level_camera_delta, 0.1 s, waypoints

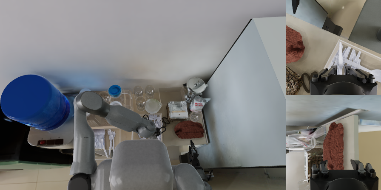R 304 1228 164, -2 46 89, 2 89 -46, 64. L 82 1248 227, 28 96 2, -85 26 -46, 20. Camera 1280, -1 92 39, 100 1 0

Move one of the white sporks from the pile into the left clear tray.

R500500500501500500499 L500499500500499500480
